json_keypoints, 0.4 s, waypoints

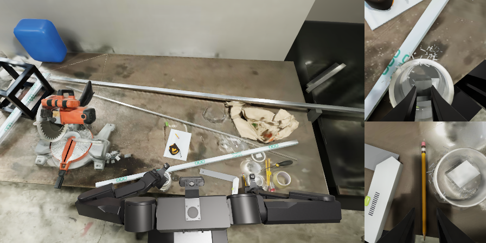R 186 -366 39, 43 1 -90, 6 -100 1, 30. L 252 148 97, 30 -30 -91, -71 -71 0, 19. Camera -134 36 1385, 52 -1 -86, -3 -100 -1
{"right": {"points": [134.9, -367.4, 147.7, 184.9, -341.2, 38.9, 187.7, -390.9, 39.6]}, "left": {"points": [216.9, 184.0, 206.4, 238.6, 134.6, 97.5, 266.2, 162.1, 97.4]}}

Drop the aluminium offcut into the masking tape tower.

{"right": {"points": [140.7, -364.4, 115.0, 191.2, -337.2, 6.6, 194.3, -387.5, 7.1]}, "left": {"points": [216.9, 184.0, 206.4, 245.3, 141.3, 97.5, 259.5, 155.4, 97.4]}}
